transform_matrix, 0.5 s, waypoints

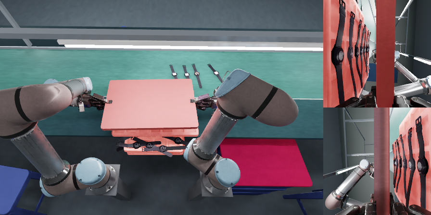R 382 -179 208, -2 100 0, -4 0 -100, 22. L 373 283 201, -8 -100 -5, 5 -5 100, 23. Camera -178 -6 1056, 53 0 -85, 1 -100 1
right matrix: 0.999 -0.044 -0.017 0.382 0.017 -0.001 1.000 -0.179 -0.044 -0.999 0.000 0.208; gripper: 0.022
left matrix: 0.996 0.046 -0.077 0.373 -0.075 -0.049 -0.996 0.283 -0.050 0.998 -0.045 0.201; gripper: 0.023

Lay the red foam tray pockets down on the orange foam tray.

right matrix: 1.000 -0.012 -0.014 0.399 0.014 0.001 1.000 -0.195 -0.012 -1.000 0.001 0.196; gripper: 0.000
left matrix: 0.995 0.013 -0.101 0.387 -0.100 -0.050 -0.994 0.269 -0.018 0.999 -0.048 0.191; gripper: 0.000
